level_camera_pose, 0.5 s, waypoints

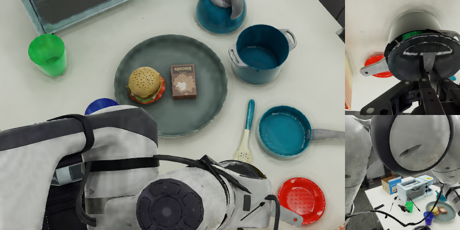R 111 784 180, 34 90 28, -61 -1 79, 11. Camera 918, 0 93 38, 100 0 0
R528696295534590528439499579011

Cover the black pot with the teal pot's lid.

R531698295537588528440500580000
